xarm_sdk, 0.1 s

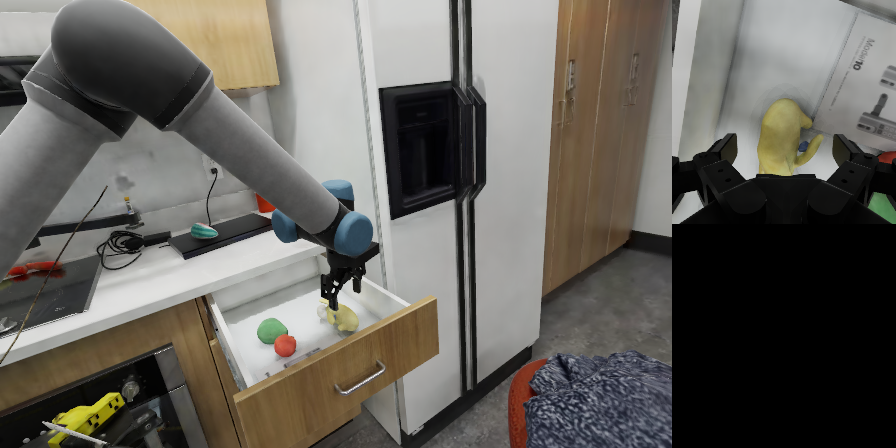R 672 92 -67, 0 7 -100, -100 -8 -1, 85. Camera 190 -455 378, 63 71 -32, 71 -69 -13
arm.set_servo_cartesian([672.5, 92.5, -67.2, -179.6, 3.8, -85.2])
arm.set_gripper_position(847)

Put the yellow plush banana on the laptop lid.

arm.set_servo_cartesian([670.5, 92.0, -72.2, -180.1, 3.8, -85.2])
arm.set_gripper_position(850)
